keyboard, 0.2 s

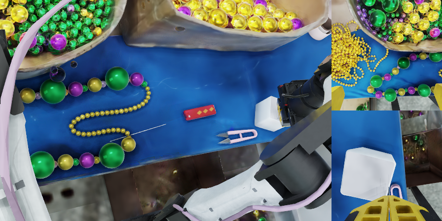R 606 773 321, 22 98 1, 14 -2 -99, 0. L -61 559 239, -12 89 43, 96 -1 29, 94. Camera 865, 36 87 33, 92 -39 0

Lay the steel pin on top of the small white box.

R> f1 w1
